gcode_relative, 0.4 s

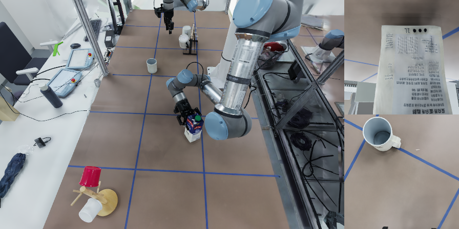R 460 -235 273, 0 0 -100, 44 -90 0, 58. L 271 573 137, -47 80 -38, -86 -52 -3, 82. Camera 384 1125 1028, 2 -58 -81, -100 -4 0

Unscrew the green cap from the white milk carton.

T1 G91 G1 X-5.0 Y98.7 Z1.7 A0.0 B-0.1 C14.5 S48.6
T2 G91 G1 X59.1 Y-82.3 Z5.9 A0.1 B0.4 C-24.1 S81.8
